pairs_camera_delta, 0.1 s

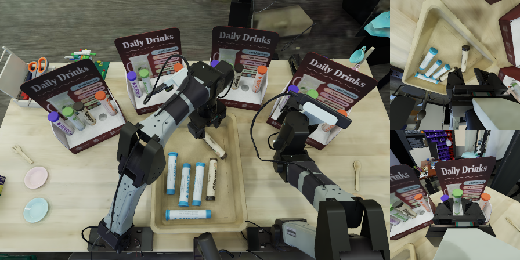R 359 -95 776, 54 -67 50, 83 53 -18, 27. L 44 -3 819, 7 48 87, 77 -58 26, 45. Camera 844, -2 -43 -90

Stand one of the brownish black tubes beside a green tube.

R: position x=+1 y=-3 z=+7 rotation rx=+2.6 ry=-0.4 rz=-1.5 grip=-17 | L: position x=+0 y=+0 z=+0 rotation rx=-0.1 ry=+0.1 rz=+0.0 grip=-1
